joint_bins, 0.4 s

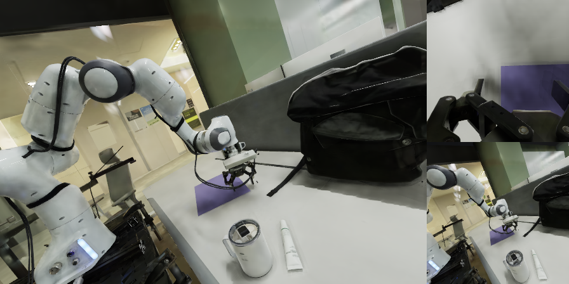R joints -33 53 24 -106 -38 148 -50, 585 -83 21, -6 1 -100, -90 43 5, 88. Camera 191 -698 419, 47 86 -19, 77 -51 -38

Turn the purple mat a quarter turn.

129 133 127 131 125 130 129 255
